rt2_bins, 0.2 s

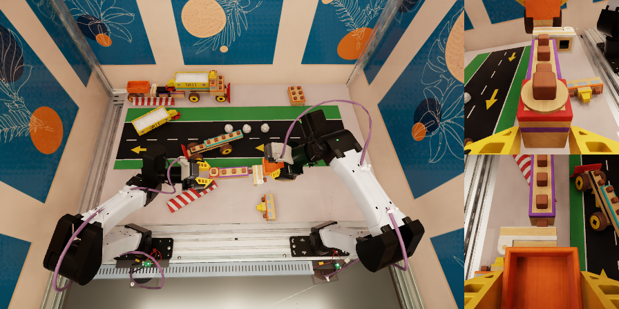R 201 -130 237, 10 69 -72, 98 5 18, 52. L 201 72 175, 9 -97 -21, -98 -5 -18, 31. Camera -166 -1 943, 50 -1 -87, -1 -100 0

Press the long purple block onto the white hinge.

0 128 128 128 128 128 128 225 128 127 129 128 128 128 255
